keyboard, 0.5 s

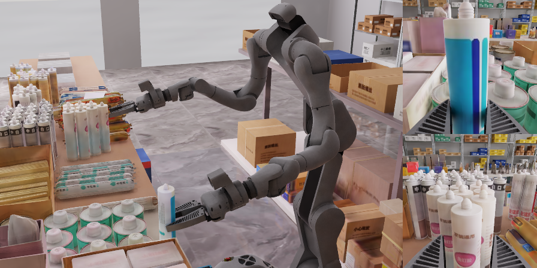R -395 643 2046, -95 27 -16, -17 0 99, 65. L -93 709 1206, -92 26 -31, -32 -1 95, 45. Base. Camera 825, 0 34 94, 100 0 0

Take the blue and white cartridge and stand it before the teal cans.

R> a14 f3 s1 L> a1 f4 s1 x12
